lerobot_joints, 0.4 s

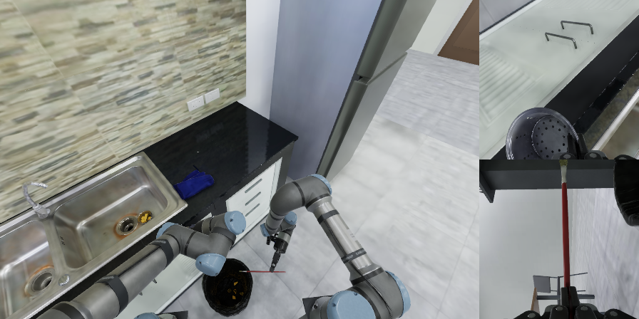R joints -74 -174 -88 -98 138 -90, 264 -161 -385, -85 53 0, -1 -1 -100, 5. L joints -115 -82 -136 -58 136 144, 319 221 38, 23 68 -69, -22 73 65, 6. Camera -53 5 872, 68 -3 -73, -8 -100 -3
{"right_j1.pos": -74.4, "right_j2.pos": -174.1, "right_j3.pos": -88.4, "right_j4.pos": -97.5, "right_j5.pos": 137.7, "right_j6.pos": -89.8, "right_grip.pos": 5, "left_j1.pos": -114.9, "left_j2.pos": -82.0, "left_j3.pos": -136.4, "left_j4.pos": -58.3, "left_j5.pos": 135.8, "left_j6.pos": 144.1, "left_grip.pos": 6}

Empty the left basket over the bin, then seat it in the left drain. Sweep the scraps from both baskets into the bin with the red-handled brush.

{"right_j1.pos": -74.4, "right_j2.pos": -174.1, "right_j3.pos": -88.4, "right_j4.pos": -97.5, "right_j5.pos": 137.7, "right_j6.pos": -89.8, "right_grip.pos": 0, "left_j1.pos": -108.8, "left_j2.pos": -63.6, "left_j3.pos": -139.2, "left_j4.pos": -70.3, "left_j5.pos": 134.2, "left_j6.pos": 150.2, "left_grip.pos": 0}
